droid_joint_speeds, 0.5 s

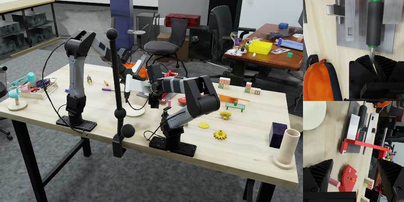R joints 49 44 24 -13 20 -72, 242 -74 127, 77 36 -53, 51 14 85, 93. L joints -14 100 58 -13 18 88, 412 93 46, 46 -43 -78, -81 16 -57, 9. Camera -879 -484 740, 81 31 -49, 36 -93 0

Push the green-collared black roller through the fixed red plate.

[0.00, 0.00, 0.00, 0.00, 0.01, 0.00, 0.00, -0.03, 0.01, 0.00, 0.00, -0.01, -0.02, 1.00]
